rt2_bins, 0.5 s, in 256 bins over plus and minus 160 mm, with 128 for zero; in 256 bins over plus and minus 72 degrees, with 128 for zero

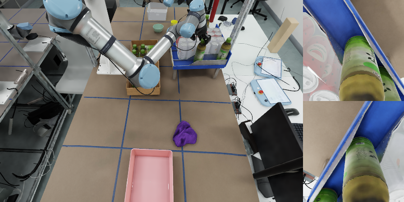R 738 -128 350, 37 27 -89, -57 82 1, 55. L 713 200 351, 39 -23 -89, 51 86 -1, 56. Camera 436 -1129 1015, -5 58 -81, 100 5 -3

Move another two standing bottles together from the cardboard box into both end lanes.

0 91 120 155 127 128 129 92 93 132 154 128 128 127 91
